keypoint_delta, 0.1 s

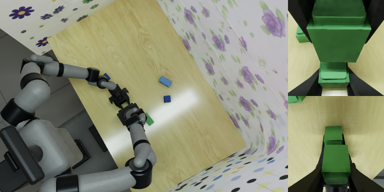R -88 1422 104, -20 93 30, -85 -1 -53, 31. L -92 1493 118, 50 46 -74, -83 0 -56, 31. Camera 1512, 0 99 12, 100 0 0

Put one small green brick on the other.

R501491513486500495509500505 L499502501511500506491500494
